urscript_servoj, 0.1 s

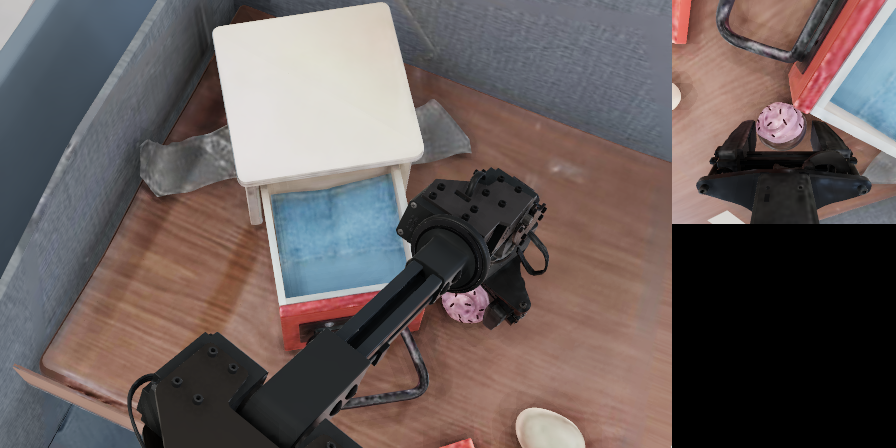R joints -13 27 2 -1 57 13, 372 -85 41, 3 1 -100, 44 90 2, 52. Camera 81 -107 755, 37 18 -91, 43 -90 0
servoj([-0.2231, 0.4799, 0.0309, -0.0135, 0.9956, 0.2354])
rq_move(2)

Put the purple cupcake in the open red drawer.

servoj([-0.2242, 0.4970, 0.0422, -0.0127, 0.9745, 0.2339])
rq_move(0)
